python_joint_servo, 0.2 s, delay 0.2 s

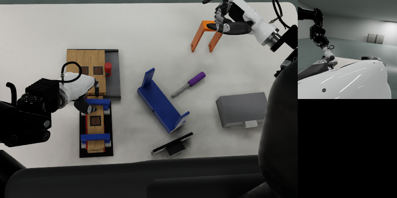R joints 38 -28 45 73 -53 12 17, 474 -75 311, -9 98 15, 99 7 12, 57, tips -36 106 225, -28 178 203, -40 120 159, -60 125 150, -80 130 142. L joints -84 52 45 -109 68 25 12, 335 195 87, -12 -60 -79, 99 -17 -3, 37, tips 36 119 224, 31 172 207, 41 123 159, 61 128 151, 82 134 144. Camera 5 181 879, 39 -16 -91, -6 -99 14
right.servo_j([0.663, -0.493, 0.784, 1.273, -0.933, 0.216, 0.301])
right.gripper.move(0.057)
right.move_thumb(-0.036, 0.106, 0.225)
right.move_index(-0.028, 0.178, 0.203)
right.move_middle(-0.040, 0.120, 0.159)
right.move_ring(-0.060, 0.125, 0.150)
right.move_little(-0.080, 0.130, 0.142)
left.servo_j([-1.472, 0.901, 0.777, -1.899, 1.193, 0.428, 0.211])
left.gripper.move(0.037)
left.move_thumb(0.036, 0.119, 0.224)
left.move_index(0.031, 0.172, 0.207)
left.move_middle(0.041, 0.123, 0.159)
left.move_ring(0.061, 0.128, 0.151)
left.move_little(0.082, 0.134, 0.144)

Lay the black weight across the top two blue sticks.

right.gripper.move(0.061)
left.servo_j([-1.505, 0.926, 0.776, -1.921, 1.189, 0.400, 0.209])
left.gripper.move(0.043)
